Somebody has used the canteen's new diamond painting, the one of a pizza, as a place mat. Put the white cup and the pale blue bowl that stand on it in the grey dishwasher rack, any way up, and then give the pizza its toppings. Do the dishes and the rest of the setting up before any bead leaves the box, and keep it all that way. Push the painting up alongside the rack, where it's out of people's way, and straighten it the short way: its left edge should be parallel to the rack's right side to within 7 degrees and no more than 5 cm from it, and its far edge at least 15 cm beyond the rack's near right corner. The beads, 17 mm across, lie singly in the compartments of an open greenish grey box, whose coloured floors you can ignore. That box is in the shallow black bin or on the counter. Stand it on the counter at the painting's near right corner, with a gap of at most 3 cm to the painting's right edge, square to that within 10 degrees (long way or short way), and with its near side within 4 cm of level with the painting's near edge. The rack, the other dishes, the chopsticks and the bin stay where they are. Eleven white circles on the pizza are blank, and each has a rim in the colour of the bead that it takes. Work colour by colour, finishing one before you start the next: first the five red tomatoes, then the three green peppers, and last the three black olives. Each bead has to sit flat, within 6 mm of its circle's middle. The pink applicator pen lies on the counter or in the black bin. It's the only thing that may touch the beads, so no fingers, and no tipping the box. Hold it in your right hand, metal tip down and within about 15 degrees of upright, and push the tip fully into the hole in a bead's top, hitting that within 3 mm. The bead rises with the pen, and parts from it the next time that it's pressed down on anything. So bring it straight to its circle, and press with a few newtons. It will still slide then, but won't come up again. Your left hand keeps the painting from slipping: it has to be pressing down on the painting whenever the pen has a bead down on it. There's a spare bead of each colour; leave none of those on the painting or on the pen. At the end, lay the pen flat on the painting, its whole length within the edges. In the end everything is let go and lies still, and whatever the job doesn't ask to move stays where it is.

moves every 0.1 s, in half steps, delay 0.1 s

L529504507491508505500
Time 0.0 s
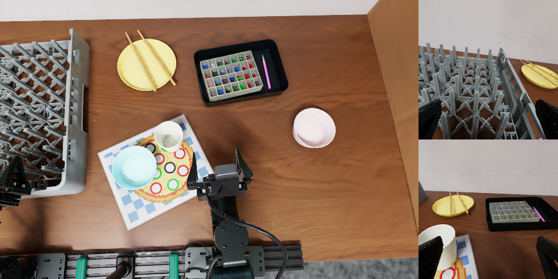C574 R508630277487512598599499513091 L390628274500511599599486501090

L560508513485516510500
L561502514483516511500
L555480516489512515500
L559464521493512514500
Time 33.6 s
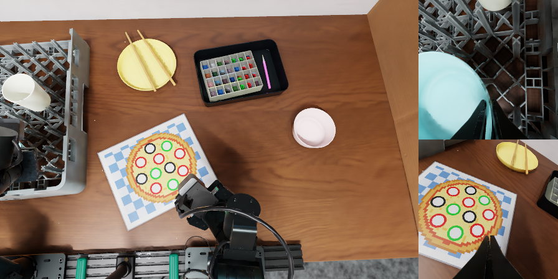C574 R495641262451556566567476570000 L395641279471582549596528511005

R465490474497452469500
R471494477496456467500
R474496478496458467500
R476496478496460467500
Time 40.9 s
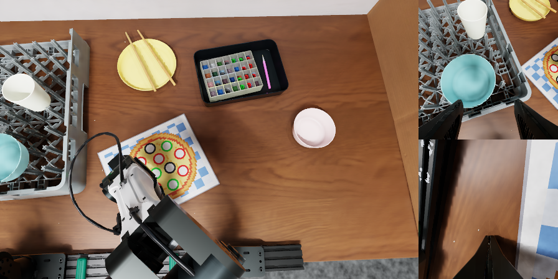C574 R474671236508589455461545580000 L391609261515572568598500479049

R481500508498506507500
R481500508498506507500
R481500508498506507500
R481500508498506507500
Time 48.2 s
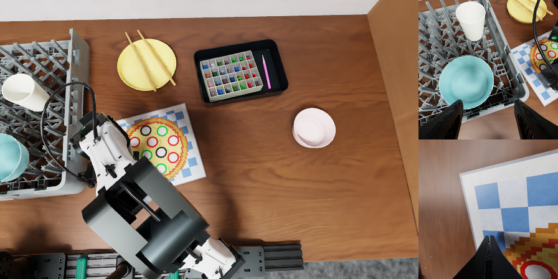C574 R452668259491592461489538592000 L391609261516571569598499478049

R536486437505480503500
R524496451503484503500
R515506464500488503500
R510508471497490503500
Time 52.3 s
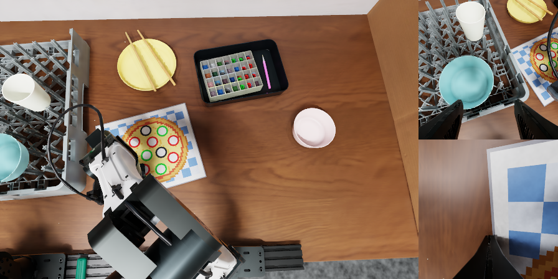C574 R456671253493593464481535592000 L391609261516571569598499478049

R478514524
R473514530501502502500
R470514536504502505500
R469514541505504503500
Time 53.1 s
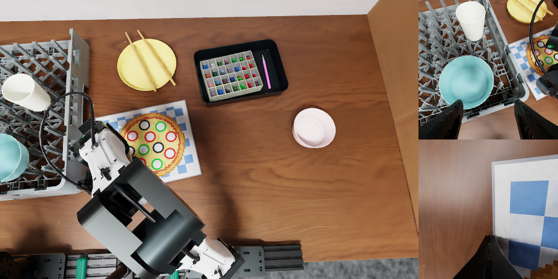C574 R450671258490591460483538591000 L391609261516571569598499478049

R487514534507504496500
R493514529507504496500
R495514528506504495500
R495514528505504496500
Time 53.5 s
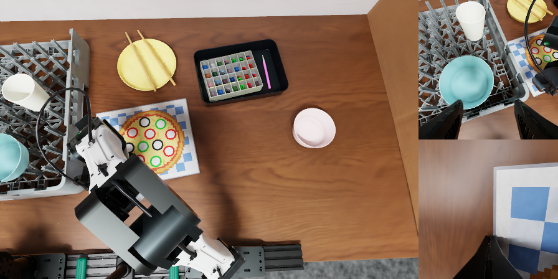C574 R447671260489591461484537591000 L391609261516571569598499478049

R493514529505504496500
R493514529505504496500
R498514525506504495500
R501514520506502495500
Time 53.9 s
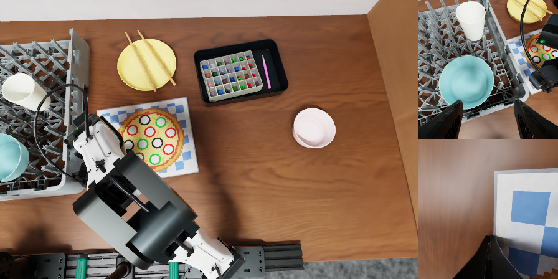C574 R445671262489591460485538591000 L391609261516571569598499478049

R504516517506502495500
R504516517505502496500
R504516517505502496500
R504514517505502496500
R504514517505502496500
R504514517505502496500
R507506499506502495500
R510496481506502495500
R512474483506500495500
R514452486505500496500
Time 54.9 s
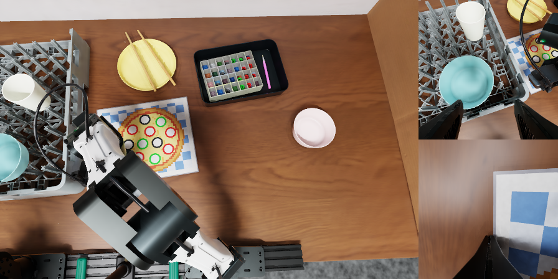C574 R445671262488592462486537592000 L391609261516571569598499478049

R513418487
R502386490
R508396525511512507518
R522422552516522507518
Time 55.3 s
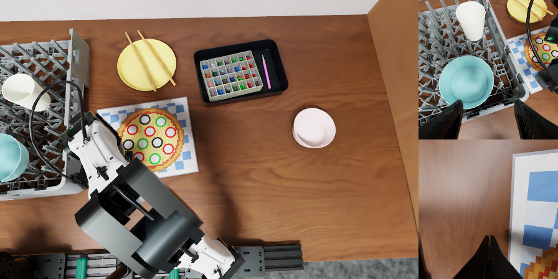C574 R449664261494592461488538592003 L391609261516571569598499478049

R540448555513528503512
R554458562512534498500
R556458560512534498500
R553456555510534499500
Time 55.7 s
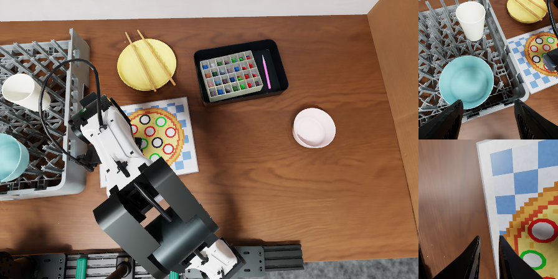C574 R455660270489594468501533594017 L391609261516571569598499478049

R553454557512534498500
R554452559513534500500
R550452560513532500500
R551450562513534500500
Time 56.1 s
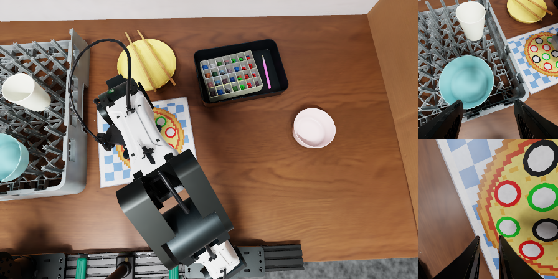C574 R466658281486595474521529593017 L391609261516571569598499478049

R552450563514534498500
R551454559513534500500
R554456559512534498500
R556458560512534498500
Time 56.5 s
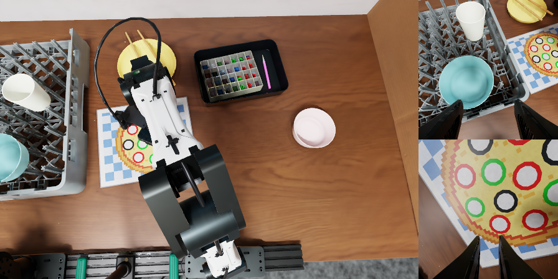C574 R473655290484597481536524590017 L391609261516571569598499478049

R551462559510534497500
R554468556509534495500
R554474556506536495500
R555478553505534496500
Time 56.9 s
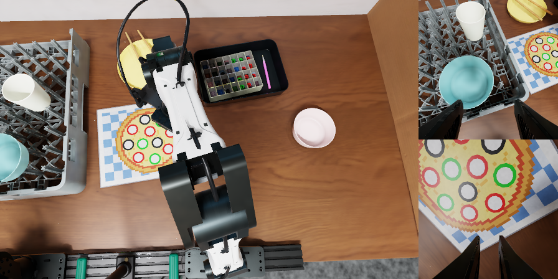C574 R482651301483598490551517584017 L391609261516571569598499478049

R556478555505536496500
R557478556505536496500
R555478553505534496500
R558478554505536496500
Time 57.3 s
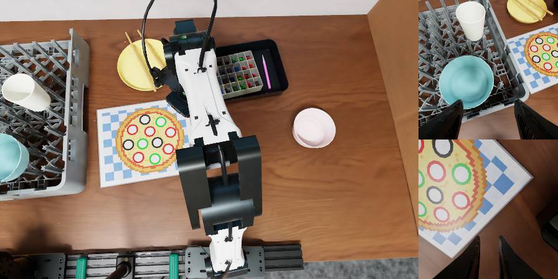C574 R492650312484599497566513574017 L391609261516571569598499478049

R558478554505536496500
R555478553505536496500
R556478555506536495500
R557476556506538495500
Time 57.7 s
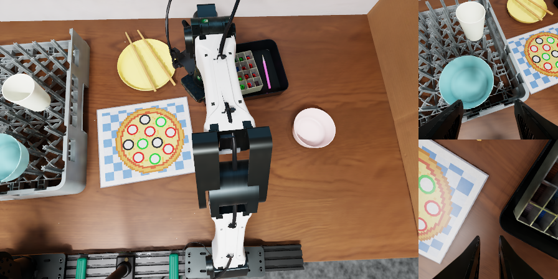C574 R502648323487599504579508560017 L391609261516571569598499478049

R556478552505536496500
R558478554506536498500
R554480549506534498500
R549480543505532496500
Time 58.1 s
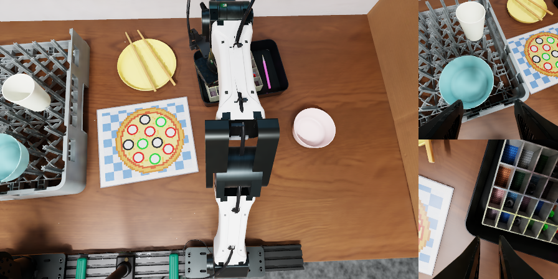C574 R511646333490599510589504546017 L391609261516571569598499478049

R538480533503528497500
R530488527503522497500
R525496521502518499500
R521498513502516499500
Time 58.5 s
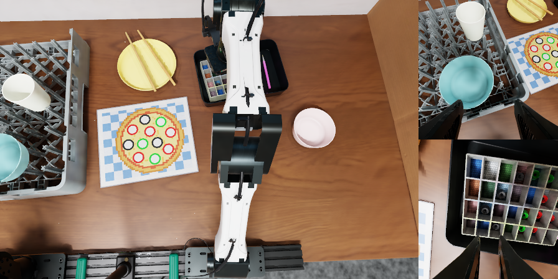C574 R516646339493599513593502536017 L391609261516571569598499478049

R520498509500514500500
R518496509503512500500
R516494510503512500500
R515494508503512500500
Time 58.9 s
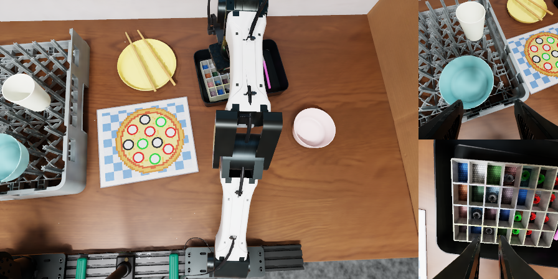C574 R519647340494599513595501532017 L391609261516571569598499478049

R515496511502512499500
R512494508500510500500
R508490504500506500500
R507490496
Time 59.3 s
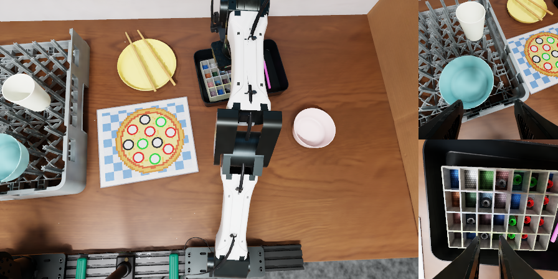C574 R520649343495599514596500529017 L391609261516571569598499478049

R505488496
R505488496
R503488495
R505490496
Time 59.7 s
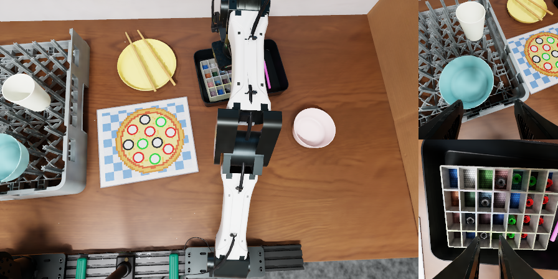C574 R520648342495599514596501528017 L391609261516571569598499478049

R503492497
R500492497
R500492500
R498494501
